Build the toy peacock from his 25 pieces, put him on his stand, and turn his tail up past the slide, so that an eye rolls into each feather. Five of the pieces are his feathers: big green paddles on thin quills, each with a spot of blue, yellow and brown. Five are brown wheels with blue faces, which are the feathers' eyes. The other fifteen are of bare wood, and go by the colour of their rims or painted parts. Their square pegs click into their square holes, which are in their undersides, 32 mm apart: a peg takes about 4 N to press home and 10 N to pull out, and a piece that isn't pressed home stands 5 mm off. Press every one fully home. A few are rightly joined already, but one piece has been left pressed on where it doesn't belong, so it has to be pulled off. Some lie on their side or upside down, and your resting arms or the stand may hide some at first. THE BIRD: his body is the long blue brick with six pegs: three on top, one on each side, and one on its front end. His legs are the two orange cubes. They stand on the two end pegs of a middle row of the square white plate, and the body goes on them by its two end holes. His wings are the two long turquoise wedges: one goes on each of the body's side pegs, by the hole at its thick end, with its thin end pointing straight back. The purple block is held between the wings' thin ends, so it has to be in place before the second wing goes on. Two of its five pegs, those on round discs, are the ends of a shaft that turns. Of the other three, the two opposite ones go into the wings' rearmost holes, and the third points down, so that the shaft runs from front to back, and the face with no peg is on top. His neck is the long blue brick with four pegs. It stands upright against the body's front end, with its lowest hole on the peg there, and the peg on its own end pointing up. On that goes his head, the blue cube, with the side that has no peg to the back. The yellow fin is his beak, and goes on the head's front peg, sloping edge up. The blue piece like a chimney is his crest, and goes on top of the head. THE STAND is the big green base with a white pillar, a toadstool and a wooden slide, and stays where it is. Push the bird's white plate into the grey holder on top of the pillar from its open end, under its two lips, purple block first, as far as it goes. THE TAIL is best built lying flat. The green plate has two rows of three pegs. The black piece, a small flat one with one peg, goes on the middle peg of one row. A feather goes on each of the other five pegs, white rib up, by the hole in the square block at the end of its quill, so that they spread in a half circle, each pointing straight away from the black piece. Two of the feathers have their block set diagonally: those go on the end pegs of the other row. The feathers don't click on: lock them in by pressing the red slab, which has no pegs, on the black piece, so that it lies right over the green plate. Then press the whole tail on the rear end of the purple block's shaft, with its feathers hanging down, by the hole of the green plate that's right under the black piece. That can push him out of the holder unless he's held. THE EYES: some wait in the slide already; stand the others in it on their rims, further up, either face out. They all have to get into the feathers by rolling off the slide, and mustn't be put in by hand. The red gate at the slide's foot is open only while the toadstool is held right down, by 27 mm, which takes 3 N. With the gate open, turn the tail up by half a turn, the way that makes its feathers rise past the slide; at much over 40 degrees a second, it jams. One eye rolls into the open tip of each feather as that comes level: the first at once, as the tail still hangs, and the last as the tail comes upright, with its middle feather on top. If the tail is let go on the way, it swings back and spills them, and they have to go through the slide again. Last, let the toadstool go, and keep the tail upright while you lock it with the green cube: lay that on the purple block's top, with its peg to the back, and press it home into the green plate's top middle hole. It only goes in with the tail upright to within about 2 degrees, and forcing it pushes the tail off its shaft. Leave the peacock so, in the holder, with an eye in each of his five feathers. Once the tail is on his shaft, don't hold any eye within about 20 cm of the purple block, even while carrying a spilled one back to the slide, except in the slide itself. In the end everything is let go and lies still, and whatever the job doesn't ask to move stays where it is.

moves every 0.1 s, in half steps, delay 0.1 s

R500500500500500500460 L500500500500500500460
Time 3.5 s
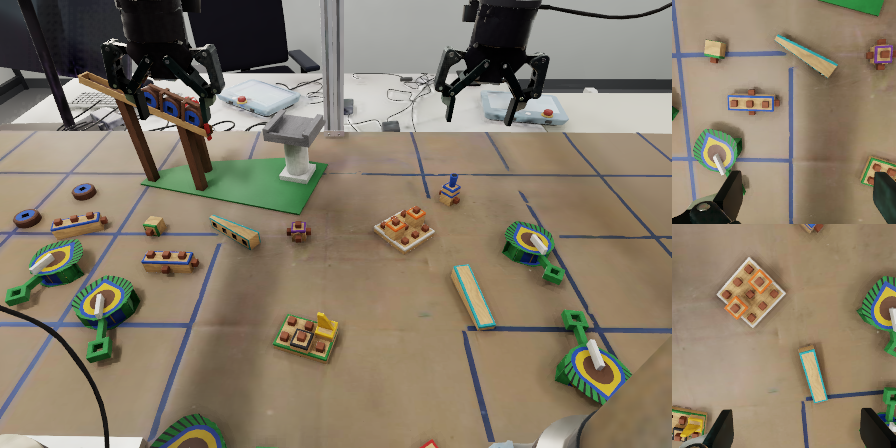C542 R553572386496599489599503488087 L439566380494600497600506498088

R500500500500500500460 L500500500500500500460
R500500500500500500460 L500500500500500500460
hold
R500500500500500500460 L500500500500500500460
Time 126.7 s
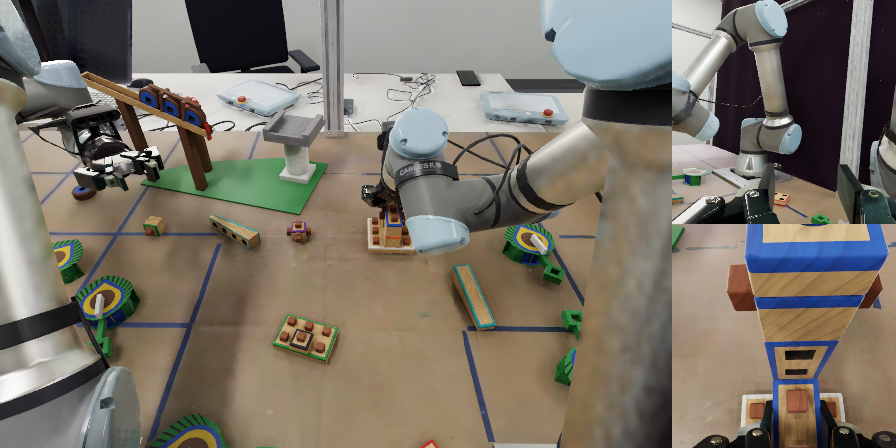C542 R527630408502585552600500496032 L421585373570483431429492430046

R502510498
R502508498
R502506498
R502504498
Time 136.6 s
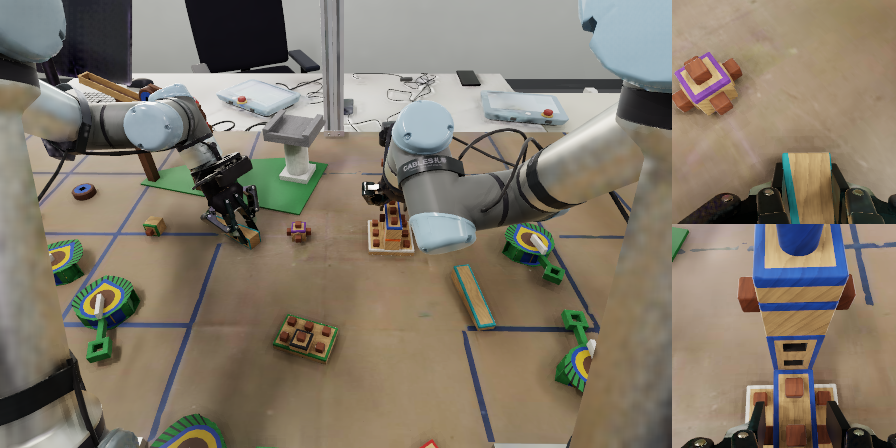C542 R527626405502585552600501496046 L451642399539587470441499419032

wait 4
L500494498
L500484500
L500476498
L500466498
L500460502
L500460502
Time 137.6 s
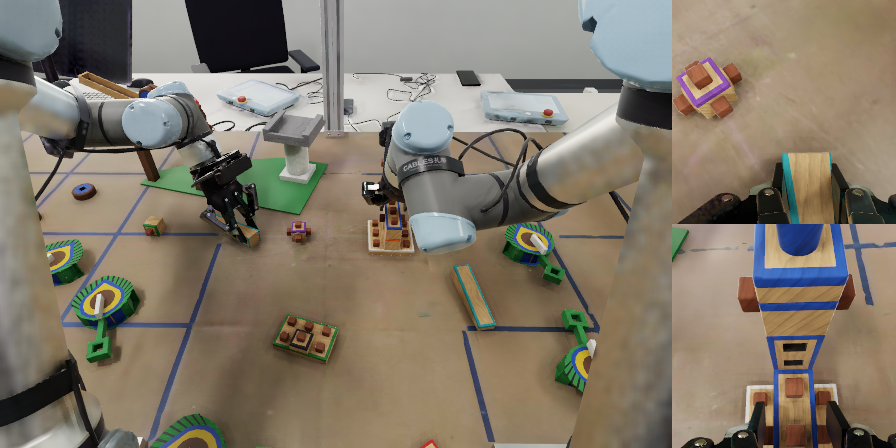C542 R527626405502585552600501496046 L451639398539587470441499419032

L500468502
L500478502
L500486502
L500490502
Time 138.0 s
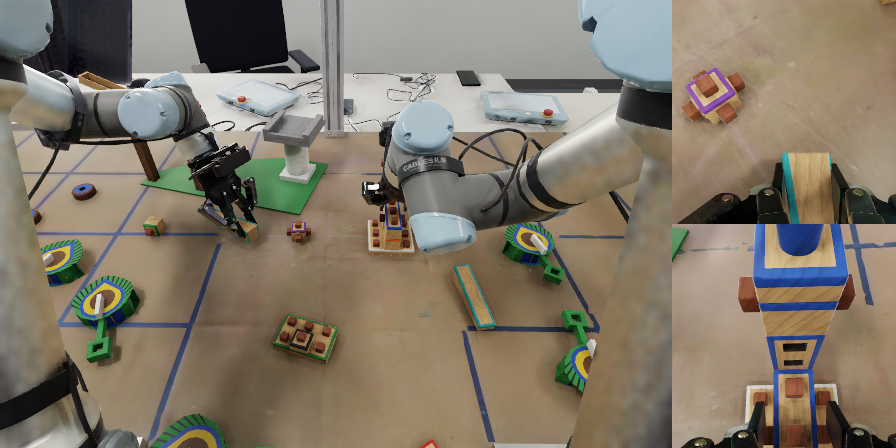C542 R527626405502585552600501496046 L451637398539587470441499419032

L500494502
hold
hold
hold
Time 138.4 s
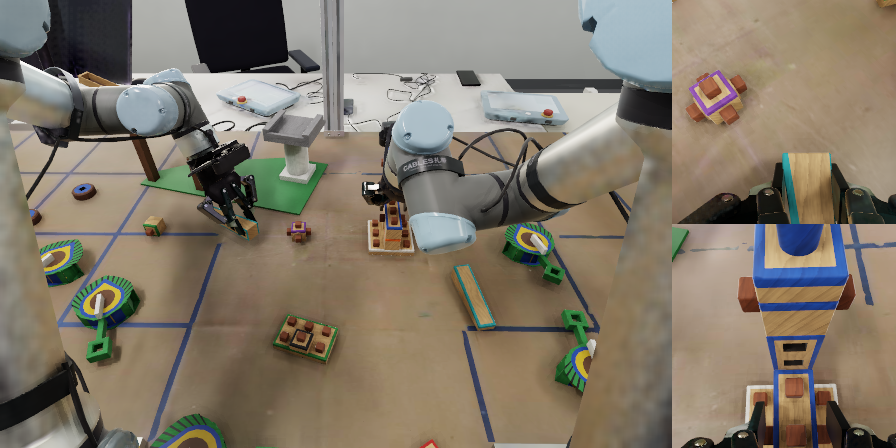C542 R527626405502585552600501496046 L451635399539587470441499419032

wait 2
L502502500
L508498498502506494490
L518494498508514488490
L530488496512522480490
L542480494518532474490
L552472493526540466490
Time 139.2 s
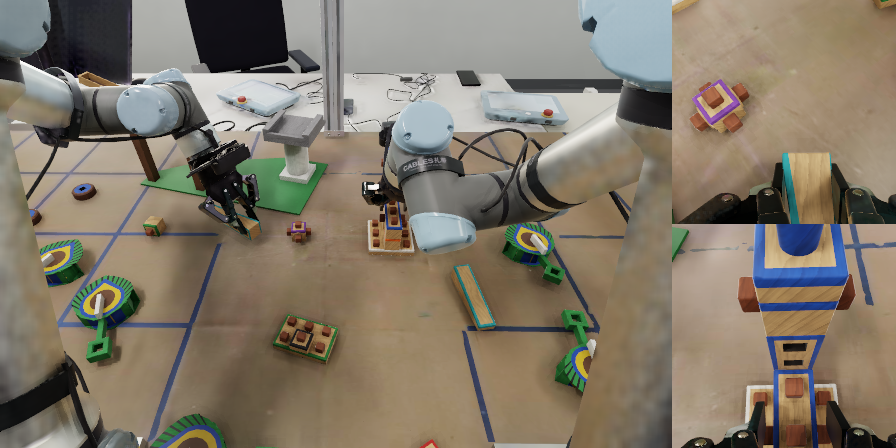C542 R527626405502585552600501496046 L454635398542586470436505423032

L562466493532548460490
L568460493537552454490
L574454493543558450490
L578448491547560447490
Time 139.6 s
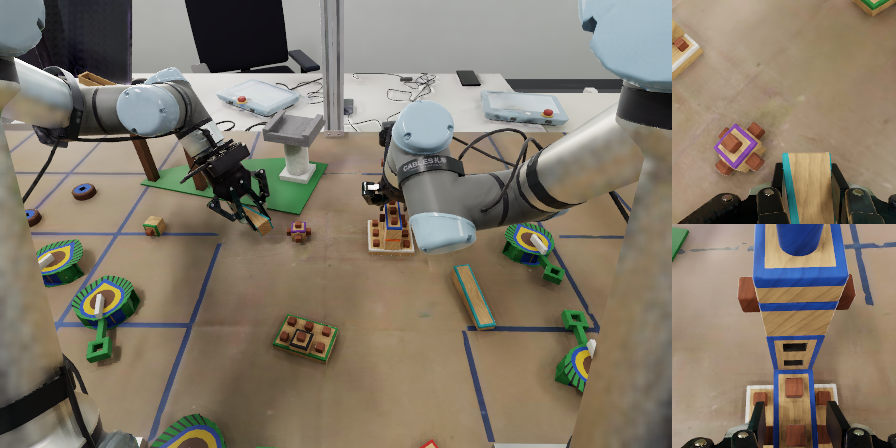C542 R527626405502585552600501496046 L462630398552581473424530443032

L580444491551562445490
L580440491555562445490
L580438491559560445490
L576436489559558445490
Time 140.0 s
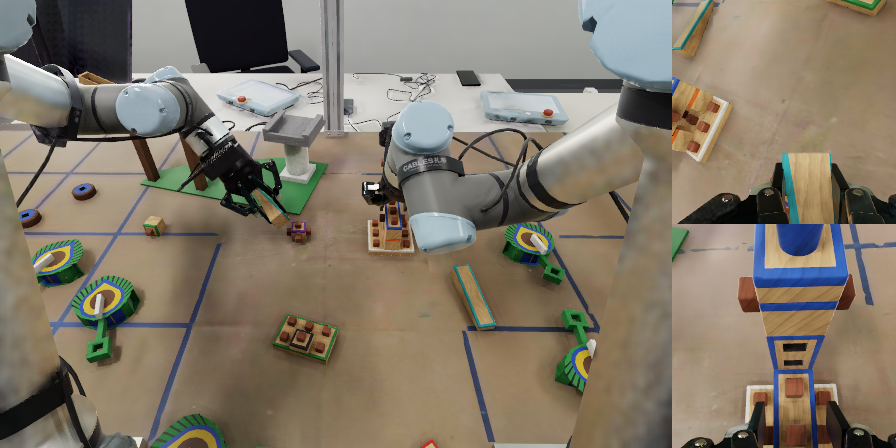C542 R527626405502585552600501496046 L471624397562574475422554469032

L572436489561554447490
L568438491559550451490
L560442491556544455490
L554446493552538461490
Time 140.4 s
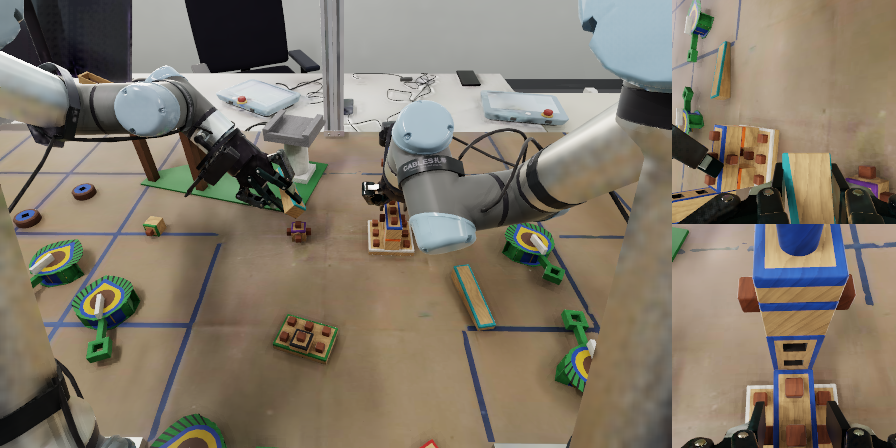C542 R527626405502585552600501496046 L480616396573565477434575505032

L544454494546532465490
L536462496538526474490
L526472496528518480490
L516482498518512488490
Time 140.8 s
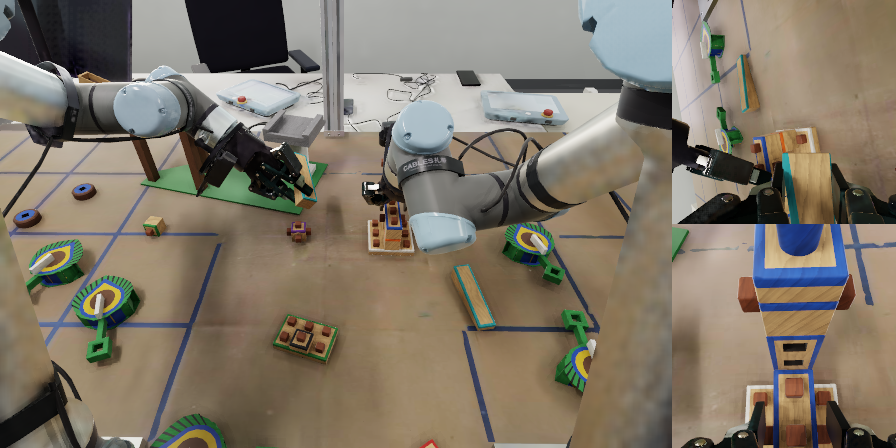C542 R527626405502585552600501496046 L485611395578559479446580525032

L508488498510506492490
L504494498506504496490
L502496498
hold
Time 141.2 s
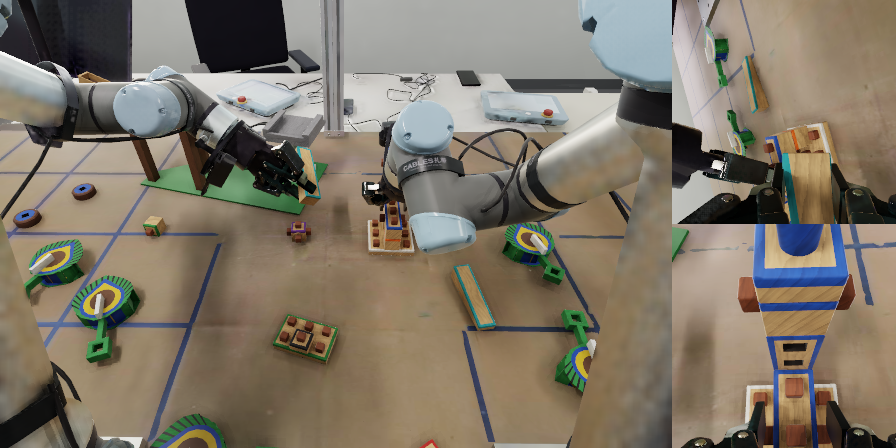C542 R527626405502585552600501496046 L486610395579558479448580529032

hold
hold
hold
hold
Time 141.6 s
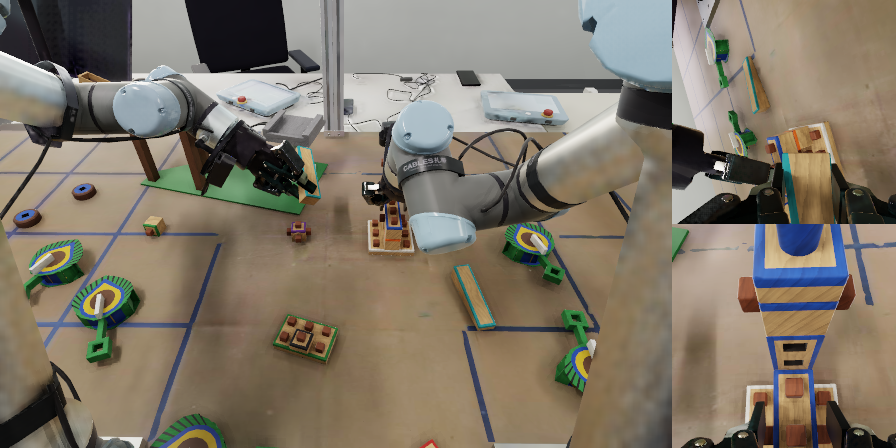C542 R527625405502585552600501496046 L486610395579558479449581529032

R490492500498498504500
R468466500494490512500
R440430499490480524500
R416392495486472534500
R408372487484470538500
R418380483486472534500
